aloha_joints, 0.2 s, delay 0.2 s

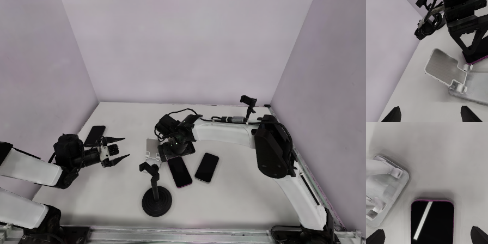R joints 58 133 113 -49 12 33, 309 38 71, 35 18 -92, 39 -92 -3, 94. L joints -9 80 11 55 45 53, 283 233 140, 56 -81 -18, -67 -31 -68, 63. Camera -171 3 672, 75 0 -66, 1 -100 2
[-0.159, 1.393, 0.196, 0.957, 0.780, 0.924, 0.66, 1.021, 2.328, 1.965, -0.855, 0.215, 0.579, 1.00]

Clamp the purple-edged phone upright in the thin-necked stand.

[-0.200, 1.315, 0.203, 0.907, 1.018, 1.168, 0.66, 1.024, 2.343, 1.998, -0.938, 0.207, 0.607, 1.00]
